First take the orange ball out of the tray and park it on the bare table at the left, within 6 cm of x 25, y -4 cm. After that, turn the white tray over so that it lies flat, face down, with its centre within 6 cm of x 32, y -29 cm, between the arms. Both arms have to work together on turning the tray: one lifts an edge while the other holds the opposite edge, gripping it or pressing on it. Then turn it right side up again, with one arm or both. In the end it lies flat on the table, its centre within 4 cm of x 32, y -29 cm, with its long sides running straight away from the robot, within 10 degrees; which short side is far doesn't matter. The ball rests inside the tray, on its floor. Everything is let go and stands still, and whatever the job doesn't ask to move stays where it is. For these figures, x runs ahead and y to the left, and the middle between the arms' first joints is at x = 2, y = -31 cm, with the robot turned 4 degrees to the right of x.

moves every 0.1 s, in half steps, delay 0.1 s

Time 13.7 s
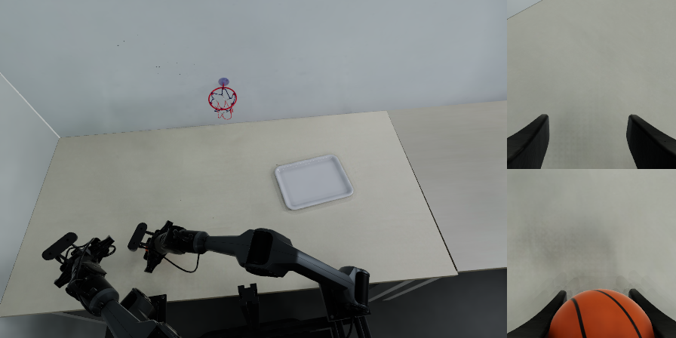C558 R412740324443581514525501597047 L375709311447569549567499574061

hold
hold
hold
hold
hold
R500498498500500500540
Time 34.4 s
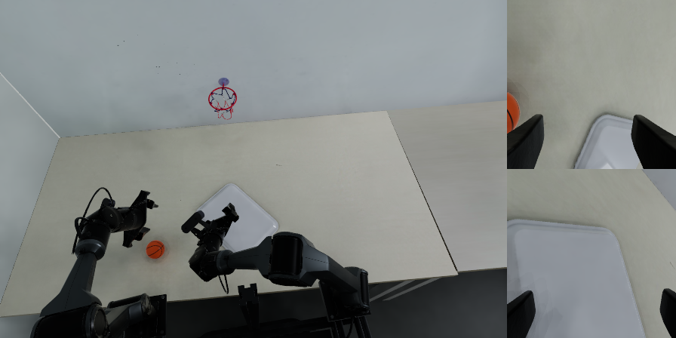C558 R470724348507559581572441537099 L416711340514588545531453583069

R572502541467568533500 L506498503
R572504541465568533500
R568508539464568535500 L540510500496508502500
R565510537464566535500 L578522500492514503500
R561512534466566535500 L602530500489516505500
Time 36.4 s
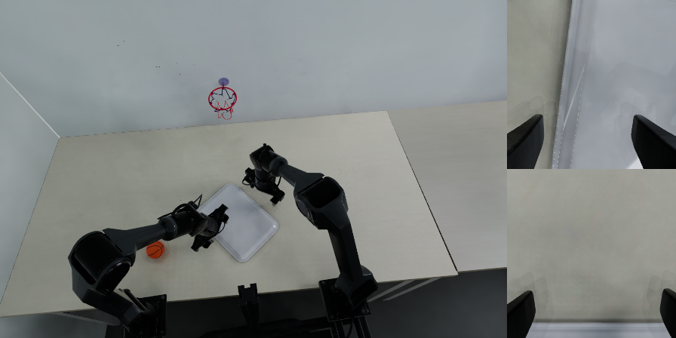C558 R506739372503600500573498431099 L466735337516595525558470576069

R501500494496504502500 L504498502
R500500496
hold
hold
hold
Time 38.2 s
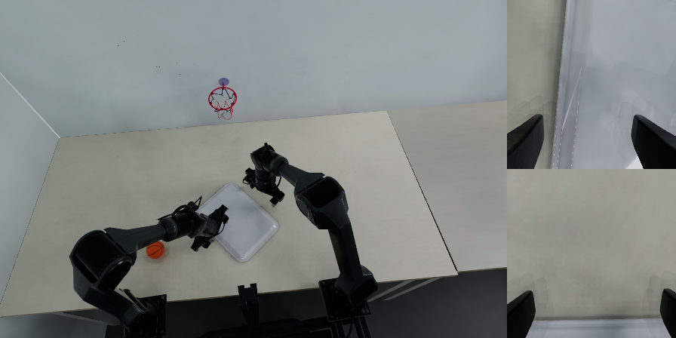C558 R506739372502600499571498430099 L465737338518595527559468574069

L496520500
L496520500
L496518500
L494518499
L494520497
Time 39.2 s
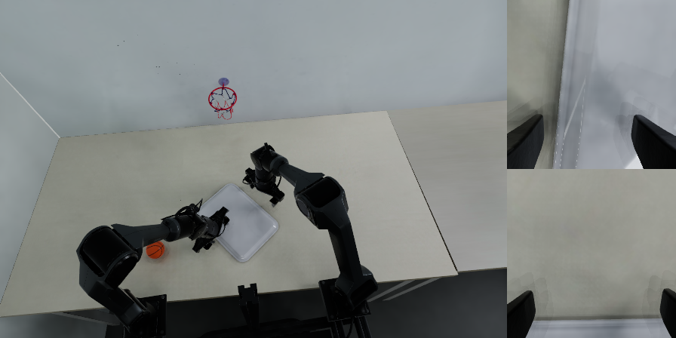C558 R506739372502600499571498430099 L466740339518594528559467574069

L498504498
R492516495 L494504497
R483534492 L492504497496500504500
R481540492 L494504499
R483540492 L496504502
R483526490 L498504504
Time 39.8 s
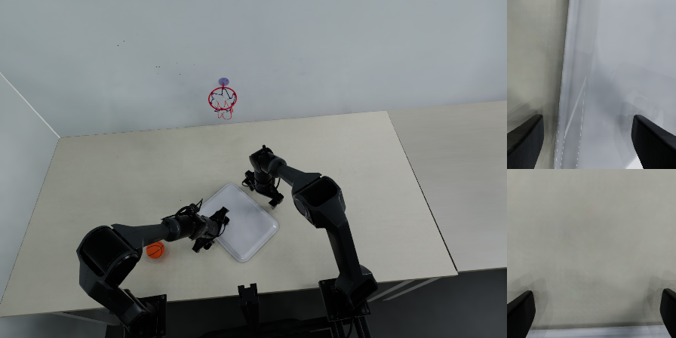C558 R505743371503600497571496429099 L466740338518595527560467573069

R485514486 L500506504
R482512480 L503504508
R480512476 L507504513
R482512474 L511504515
R484510474 L513504515
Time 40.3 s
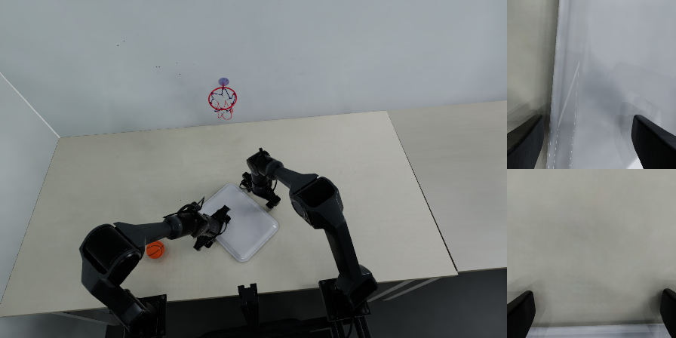C558 R502744370502600499570498429099 L467740340518595527560468573069

R488510479 L516502518498500500500
R490510479 L522498522
R490510479 L527492527502500496500
R490510479 L529488527
R488510477 L537482534505498494500
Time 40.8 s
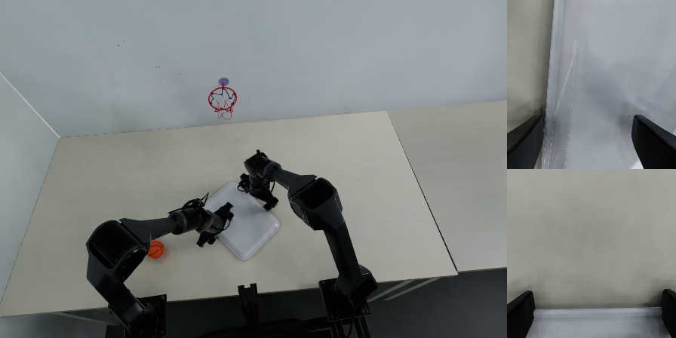C558 R501744369502600500570498429099 L469740342515596525561471574069

R486510477 L546476543507500493500
R484510474 L551468549511500489500
R483510472 L559462556514500485500
R481510470 L557452554516500483500
R477512468 L553442550518500484500
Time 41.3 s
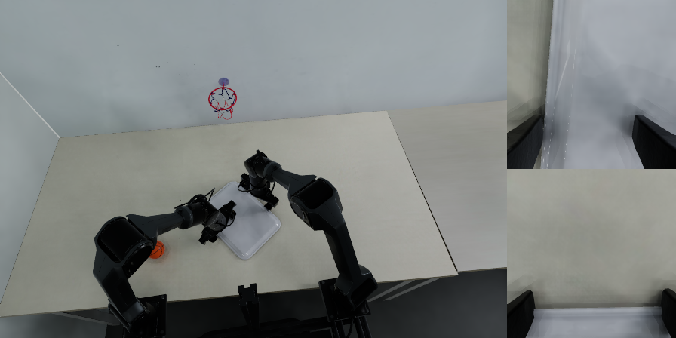C558 R501744370503600501570499429099 L470741343510598519562479575070

R477512468 L551438549516500478500
R475512465 L551436549515500473500
R475512465 L551436549506504460500
R475512467 L551436551497506447500
R475512465 L547438549496512437500
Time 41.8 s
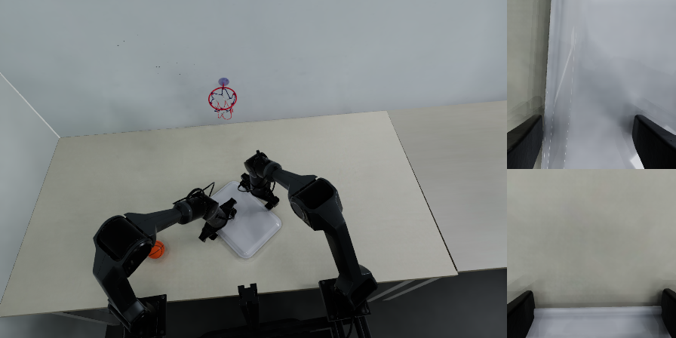C558 R502744370504600501571498429099 L470739343516598512562481576070

R473512465 L544440547499514432500
R473512465496500504500 L536442542512512439500
R471512465496500504500 L526446539525510448500
R470512463493500505500 L517446530538506458500
R470514463493502505500 L510442525546504462500
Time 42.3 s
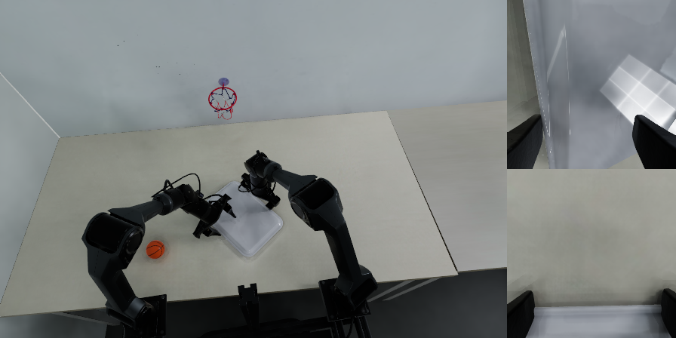C558 R503744370505600502572498430099 L472734343552585502562461568071

R470514463493502505500 L504438520548502465500
R470514463493502505500 L498438516548502467500
R470512463494502503500 L499432514543500468500
R472512463494500503500 L496426516539498470500
R473512465494498503500 L506414519535498469500
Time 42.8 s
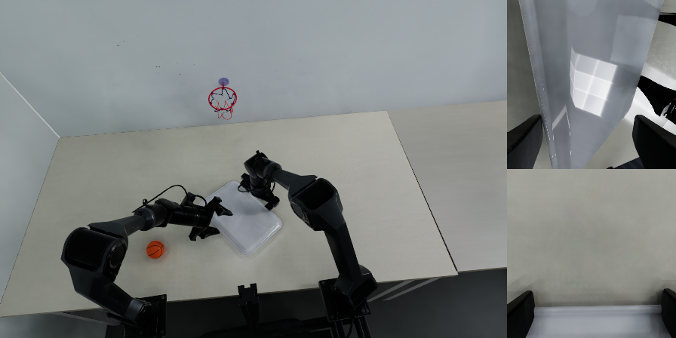C558 R501744369504600502570499429099 L470726342567571522553434553071

R479512470494496503500 L514406519531498469500
R484512476494496501500 L525398527529498471500
R491510485 L531394531525500472500
R503508494 L524422524516500479500
R510506499 L519446516512502485500
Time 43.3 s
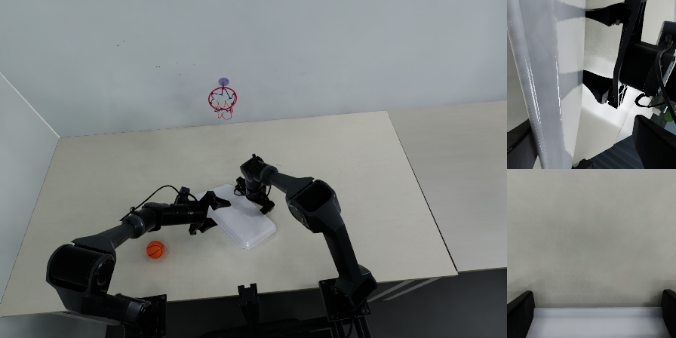C558 R497744366501600500570500429099 L472712346575557533543420541071

R512506501 L513464509507500489500
R512506501 L511470507505500490500
R512506501 L509470507505500490500
R512506501 L509472507505502490500
R512506501 L510476505505502492500
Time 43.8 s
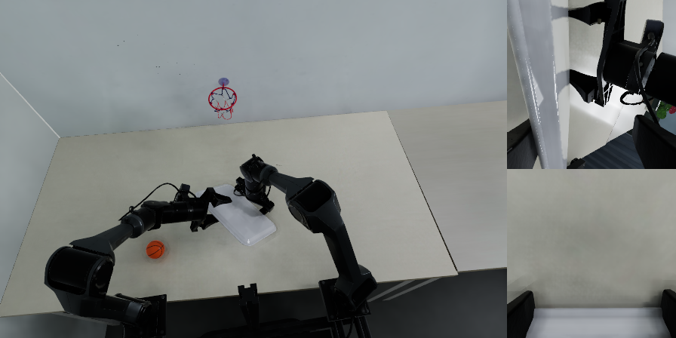C558 R497744366501600500571500429099 L473710346577555534540418541071

R512506503 L506484505505502494500
R512506503 L502492502
R512506503 L500496500
R512506503
R512506503
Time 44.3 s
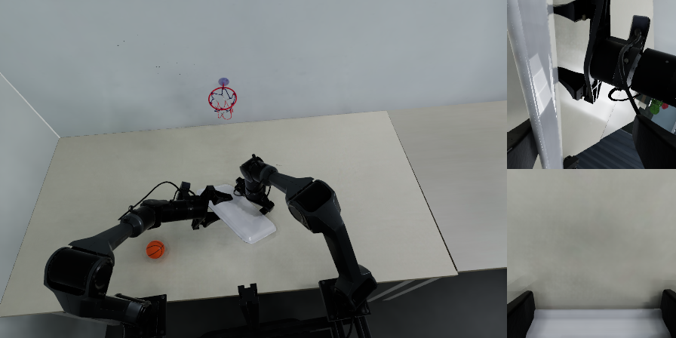C558 R497744365500600500571500430099 L474708347578552534539416539071

R512506503
R512506503 L500500500500500500460
R512506503 L500498500500500500460
R512506503 L500498500500500500460
R512506503 L500500500500500500464
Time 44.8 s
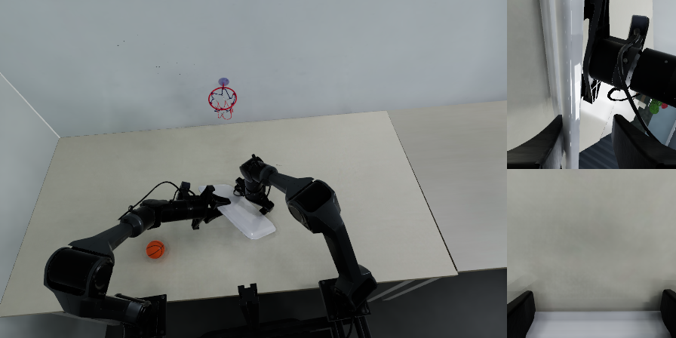C558 R497744365500600500571500430099 L474707347578552534538416539030

R540464520503496494500 L500500500500500502477
R567420535507492493500 L500500500498500502492
R607396533513478487500 L498504500498498502492
R635380534523470486500 L498504498500500502493
R662396526532462483500 L500486498511506507493
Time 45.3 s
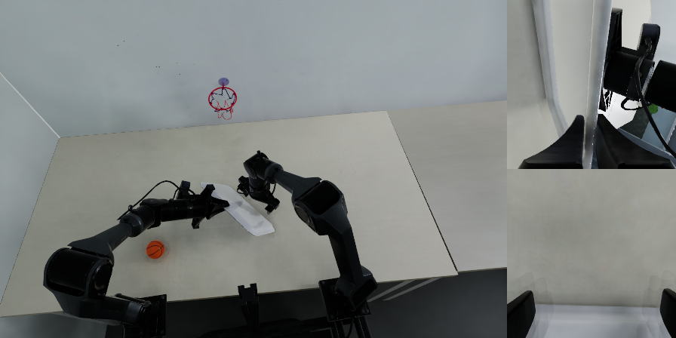C558 R503736364502600500577498436099 L474707347579551535538416538008

R673414517536456481500 L502468496521512514493
R676430511542454482500 L502440496538520524493
R672436513546452484500 L502416498551526531493
R670440507550452483500 L502410500557528534493
R669440503552452481500 L504410500559526534493
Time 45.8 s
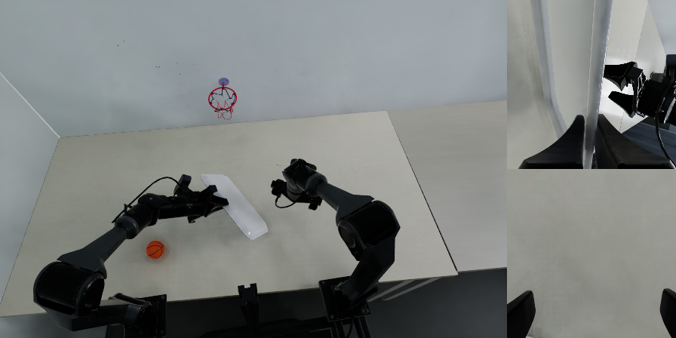C558 R538722359508597522594500465099 L474696345575556536556418512008

R617452512542468486500 L500430500559526538493
R566462523527482489500 L498446504556524542493
R531468529519494494500 L493460507556524544493
R523472528515498495500 L491466513558522544493
R523474526513500495500 L490474515558522544493
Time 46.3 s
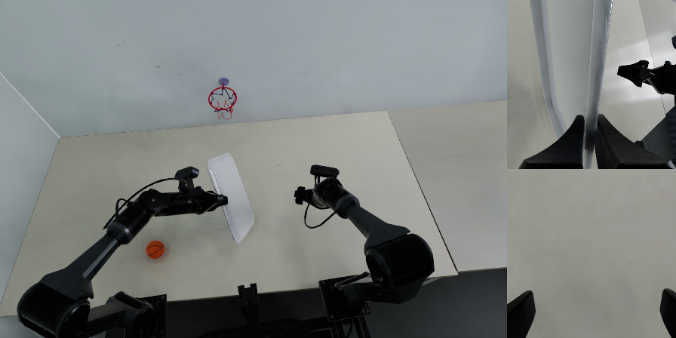C558 R550720357507593535598500479099 L474689342566564539575440472008

R523474526513500495500 L492476519560522544493
R518478522511500495500 L494484523560524542493
R510482517508500499500 L493488525560526540493
R503488512 L495496528562528540493
R501494506 L495504528562530540493
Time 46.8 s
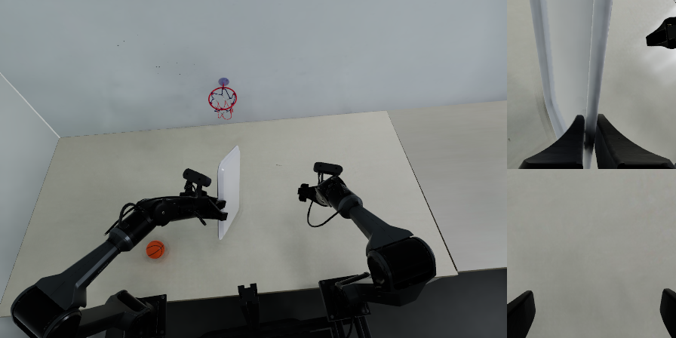C558 R553717359509591539598499479099 L472692341555570546579475444008

R500496502 L497514528562534540493
R500498500 L501516528564536539493
L505522531565538535493
L509528531565540533493
L511532531567542531493
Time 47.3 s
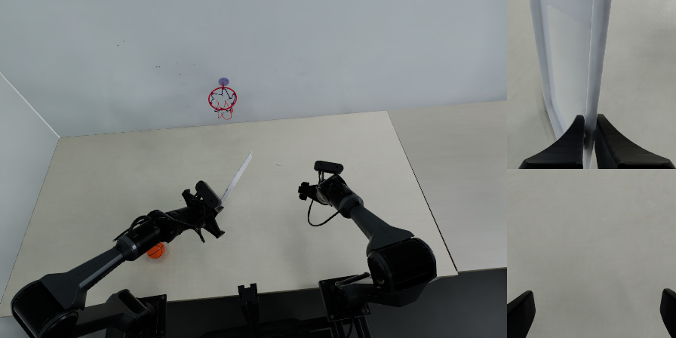C558 R553716360509591540598500479099 L470702342546569555562519424008

L511536529567542529493
L510536525565542531493
L508532525563542532493
L502526524557542534493
L500520524555542532493
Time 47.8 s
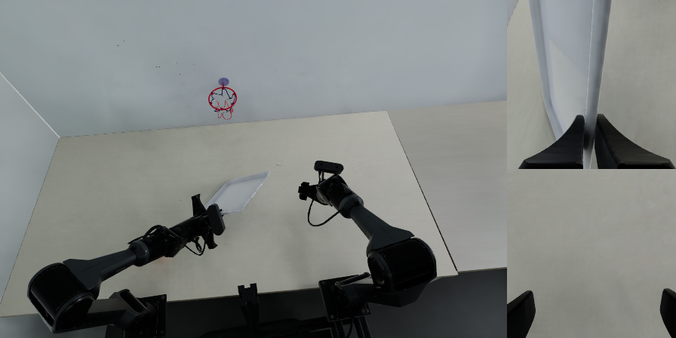C558 R553716360509591540598499479099 L468717344548561563522561424008

L498518522551546533493
L500516520549550533493
L500512520545554531493
L500512518543558530493
L499512514539562528493
